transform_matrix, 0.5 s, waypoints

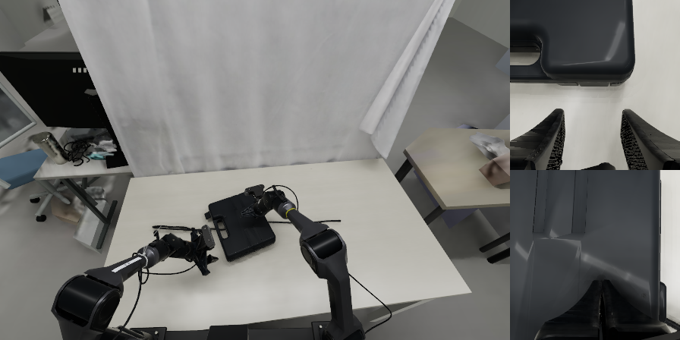R 446 -57 77, 29 31 -91, 40 -90 -18, 0. L 272 102 78, 21 -51 -84, -92 -38 0, 43. Camera -62 -34 939, 65 -3 -76, -3 -100 1
right matrix: 0.869 0.400 0.292 0.446 0.311 -0.899 0.307 -0.057 0.385 -0.176 -0.906 0.077; gripper: 0.000
left matrix: 0.316 -0.925 0.212 0.272 -0.773 -0.381 -0.507 0.102 0.550 -0.004 -0.835 0.078; gripper: 0.043

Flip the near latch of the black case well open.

right matrix: 0.879 0.395 0.268 0.441 0.315 -0.901 0.297 -0.061 0.359 -0.177 -0.916 0.068
left matrix: 0.317 -0.925 0.211 0.280 -0.768 -0.381 -0.516 0.082 0.557 0.001 -0.830 0.034
